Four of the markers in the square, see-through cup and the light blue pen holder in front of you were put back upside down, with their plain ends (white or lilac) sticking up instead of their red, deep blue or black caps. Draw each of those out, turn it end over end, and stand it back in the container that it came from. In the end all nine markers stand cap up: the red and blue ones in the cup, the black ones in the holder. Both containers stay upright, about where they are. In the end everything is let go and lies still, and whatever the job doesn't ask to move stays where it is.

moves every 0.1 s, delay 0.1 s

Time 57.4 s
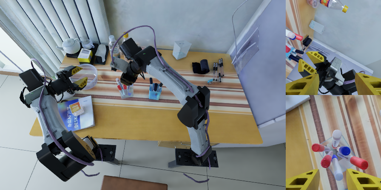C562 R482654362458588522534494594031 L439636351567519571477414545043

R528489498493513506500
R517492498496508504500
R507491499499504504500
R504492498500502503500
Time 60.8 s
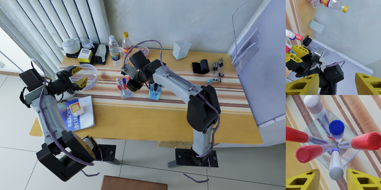C562 R485672363456587523551502586030 L439636351567519571477414545043

R499509503501501499495
R499507502
R499505503
R500506502
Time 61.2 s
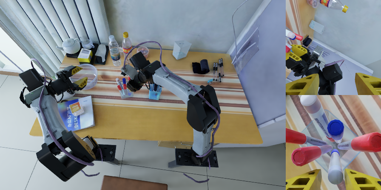C562 R484672363456586524551502586027 L439636351567519571477414545043

R500506502
R500506501
R500506501
R500506501
R500506501
R500506501
R500506501
R500506501
R501506501
R500506501
R501506501
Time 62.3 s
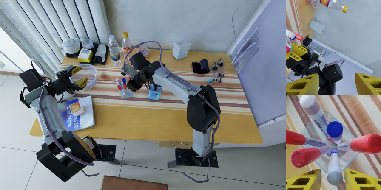C562 R484672363456586525551501586027 L439636351567519571477414545043

R501506500
R500506500
R500506500
R500506500
R500506500
R500506500
R500505500
R500506500
R500506500
R500505500
R500506500
R501508502497499499500
R501510504496498499500
R501507505497499499495
R499502504499500500495
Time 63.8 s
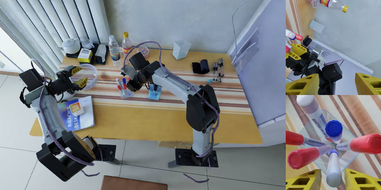C562 R484674364457587524551502586025 L439636351567519571477414545043

R499497502500500501492
R499496503500500501492
R500496504500500501492
R500496504500500501493
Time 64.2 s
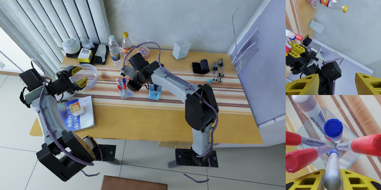C562 R484675364457587524551502586016 L439636351567519571477414545043

R500496503500500501495
R500496503501500501495
R501498502499499498506 L503500500501501500500
R503501500497499496500 L506500500502502500500
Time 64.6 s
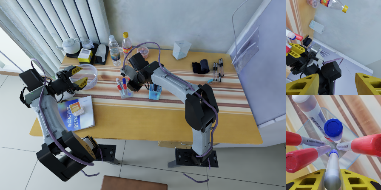C562 R484674364457587523551502586016 L439636351567519571478413544043

R504495500495499494500 L513500500505504501500
R505491500494499492500 L520502499507506502500
R507480499494499492500 L528504499510509503500
R510471498494498493500 L532502500514510504500
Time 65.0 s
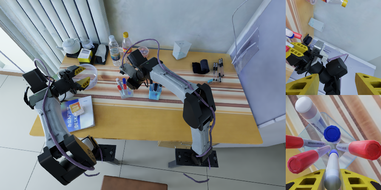C562 R483670365460589521551502586016 L444636350571516568482410540043

R513459495494498495500 L537501501517512505500
R515452494494499498500 L540498501520512506500
R517444489496500502500 L542495502523513507500
R520438487498500506500 L544494502525513508500
